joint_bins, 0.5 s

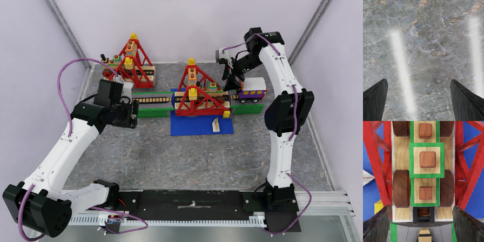R joints 7 132 136 -86 -45 -79, 442 -149 186, 1 72 -69, 100 0 1, 55. L joints -16 67 62 -50 -3 -5, 269 234 181, 56 -10 -82, -18 -98 0, 55. Camera -110 4 850, 49 3 -87, 1 -100 -3

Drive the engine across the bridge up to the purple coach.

128 140 142 127 126 127 165 128 128 128 128 128 128 165
